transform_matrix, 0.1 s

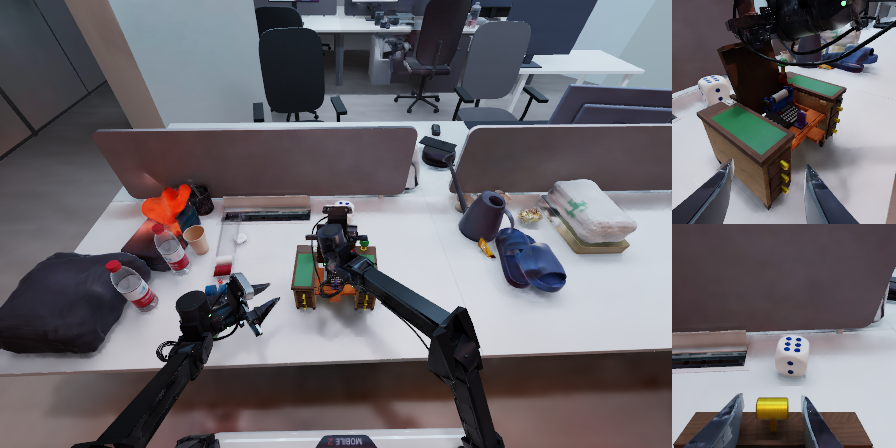R 538 11 250, 97 -2 -25, -3 -100 -1, 38. L 333 186 203, 61 -78 -15, -79 -61 -2, 48. Camera -57 29 865, 69 -2 -72, -2 -100 1
right matrix: 0.253 -0.027 0.967 0.538 -0.015 -1.000 -0.024 0.011 0.967 -0.008 -0.253 0.250; gripper: 0.038
left matrix: 0.077 -0.791 0.607 0.333 -0.134 -0.612 -0.780 0.186 0.988 -0.021 -0.153 0.203; gripper: 0.048

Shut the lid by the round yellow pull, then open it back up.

right matrix: 0.259 -0.026 0.965 0.538 -0.014 -1.000 -0.024 0.011 0.966 -0.008 -0.260 0.249; gripper: 0.012
left matrix: 0.077 -0.791 0.607 0.333 -0.135 -0.611 -0.780 0.186 0.988 -0.022 -0.154 0.203; gripper: 0.049
